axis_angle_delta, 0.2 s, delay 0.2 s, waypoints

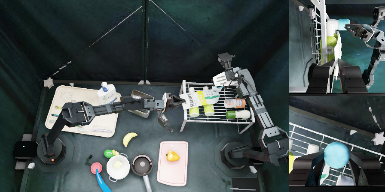R 316 -370 231, 36 12 -93, 32 -95 0, 37. L 216 -187 199, 10 -99 -4, 0 -4 100, 3. Camera -297 3 1304, 44 0 -90, 3 -100 1

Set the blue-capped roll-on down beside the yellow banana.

right position: 0.0 0.0 2.2; rotation: 0.07 -0.61 0.79 0.4; gripper: 2.8
left position: -1.1 6.3 5.1; rotation: 0.33 -0.12 0.94 0.5; gripper: 0.0
